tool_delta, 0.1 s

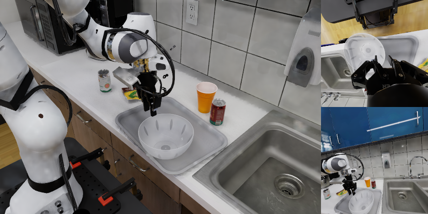R -40 590 804, 7 99 -9, -57 11 82, 45. Camera 724, 0 58 81, 100 0 0

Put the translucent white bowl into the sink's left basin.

R489511517499501502501
